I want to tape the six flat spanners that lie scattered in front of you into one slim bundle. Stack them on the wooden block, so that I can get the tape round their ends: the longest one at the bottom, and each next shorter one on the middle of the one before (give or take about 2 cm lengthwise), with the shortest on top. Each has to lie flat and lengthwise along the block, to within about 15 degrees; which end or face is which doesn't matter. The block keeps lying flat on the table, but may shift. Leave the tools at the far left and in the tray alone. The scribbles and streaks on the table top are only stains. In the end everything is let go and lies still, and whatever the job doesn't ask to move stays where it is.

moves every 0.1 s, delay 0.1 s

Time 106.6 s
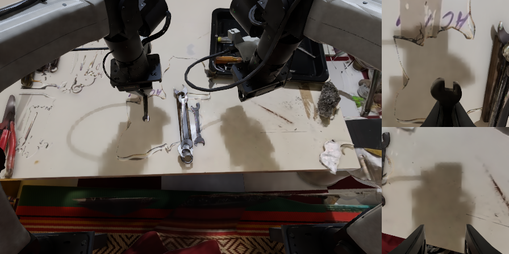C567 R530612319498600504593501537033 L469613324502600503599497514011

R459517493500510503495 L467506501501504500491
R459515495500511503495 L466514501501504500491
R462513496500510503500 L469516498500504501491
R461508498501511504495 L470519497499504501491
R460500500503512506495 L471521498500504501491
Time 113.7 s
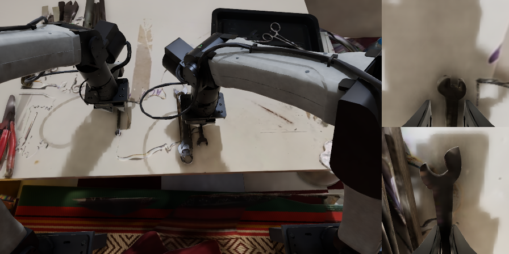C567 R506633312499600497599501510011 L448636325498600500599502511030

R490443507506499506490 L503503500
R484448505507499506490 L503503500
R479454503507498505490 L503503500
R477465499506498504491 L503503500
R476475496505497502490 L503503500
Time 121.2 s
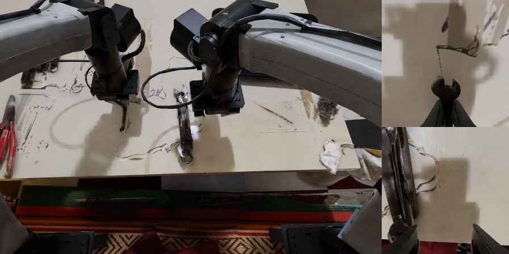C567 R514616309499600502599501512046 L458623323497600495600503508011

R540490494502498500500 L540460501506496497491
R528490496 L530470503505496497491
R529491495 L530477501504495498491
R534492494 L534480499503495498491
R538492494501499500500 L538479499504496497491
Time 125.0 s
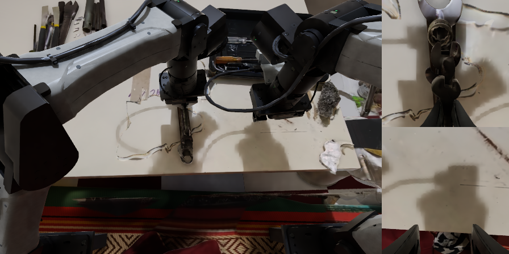C567 R542613307500600503599500514046 L496620319500600501599500513011

L499503500
L498505500
L498507500499500501491
L499507501
L500506502500500500491
L500508502499500501491
L500507502
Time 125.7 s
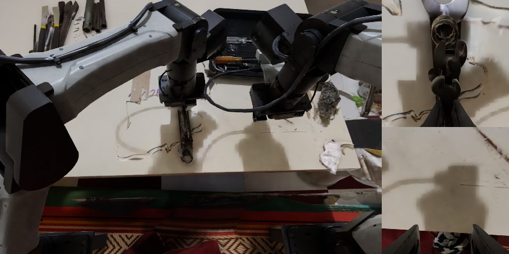C567 R542613307500600503599500514046 L495622319499600499599501513011

L501507503
L501508503
L501508503
L500508503
L501508502
L501508502
L501508502
L501508502
L500508502
L500508502
L500506501
L500503501
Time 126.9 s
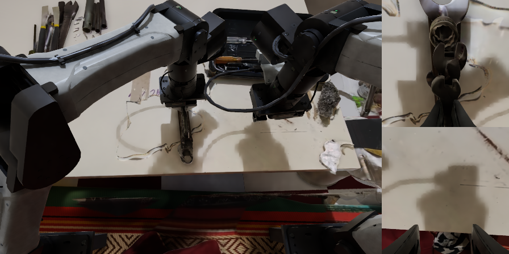C567 R542613307500600503599500514046 L495623319499600499599502513011

hold
L500500502
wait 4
L500500501500501500537
L500500501500501500537
L500499501500501500524
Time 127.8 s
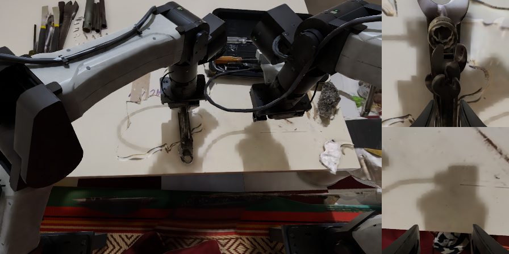C567 R542613307500600503599500514046 L495624319498600498599502513046

L500498500
L500497500
L499498499
L499489499502500499500
L499480499503500497500
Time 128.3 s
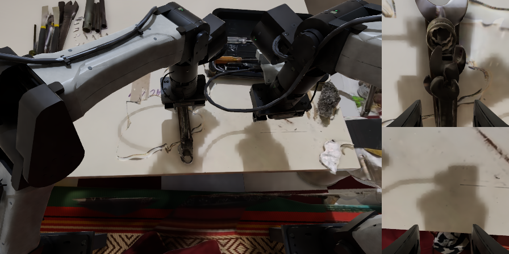C567 R542613307500600503599500514046 L495624319499600499599501512046

L499470500503500497500
L499459500503500497500
L488458507504500497500
L477466514504500497500
L467474515503499498500
L471478512
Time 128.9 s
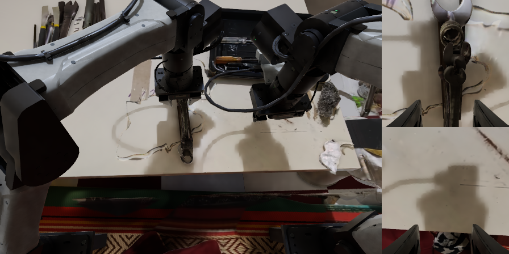C567 R542613307500600503599500514046 L490617322499600499599501513046

L475482506502501499500
L478486502
L480489500
L481489500500501501500
L482488500
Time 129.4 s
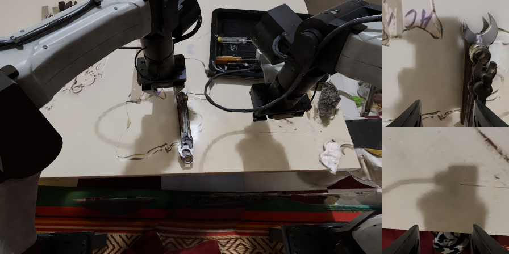C567 R542613307500600503599500514046 L483615326499600499599501513046

L485488500
L486488500
L486488499
L485488498
L488487497
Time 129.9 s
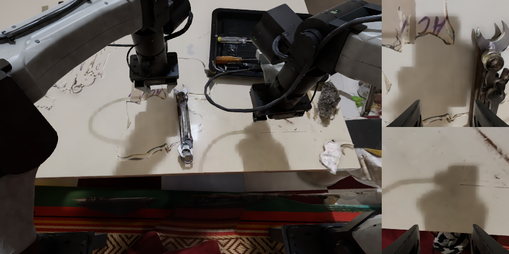C567 R542613307500600503599500514046 L479615327499600498599501512046

L491487497
L493488496
L494488496
L494488496
L495489498
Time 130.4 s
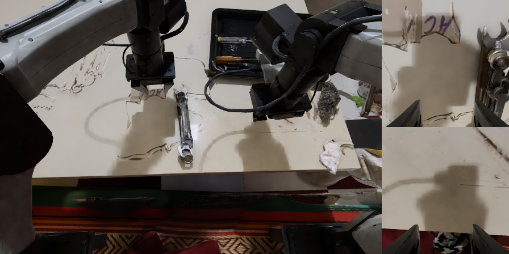C567 R542613307500600503599500514046 L478614327499600499599501512046

L496494499
L497500499
L498502499
L499502499
hold
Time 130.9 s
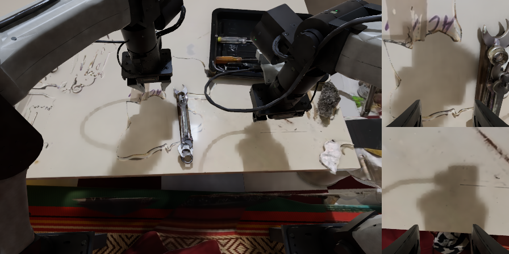C567 R542613307500600503599500514046 L477612327499600500599501512046

hold
hold
hold
hold
hold
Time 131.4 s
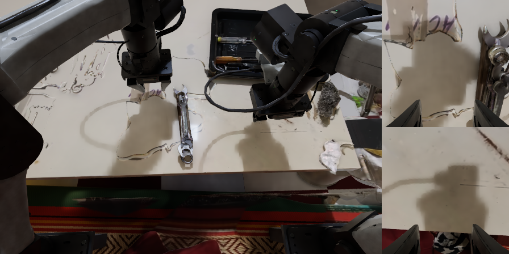C567 R542613307500600503599500514046 L477612327499600500599501512046

hold
hold
hold
hold
hold
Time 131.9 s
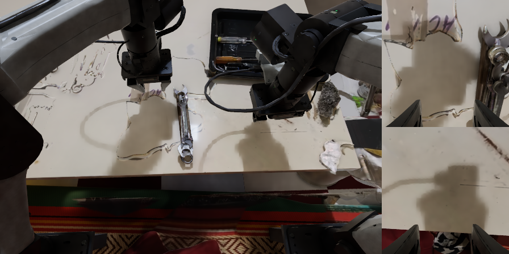C567 R542613307500600503599500514046 L477612327499600500599501512046

hold
hold
hold
hold
hold
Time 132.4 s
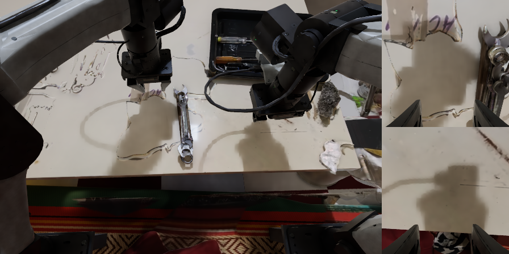C567 R542613307500600503599500514046 L477612327499600500599501512046

done
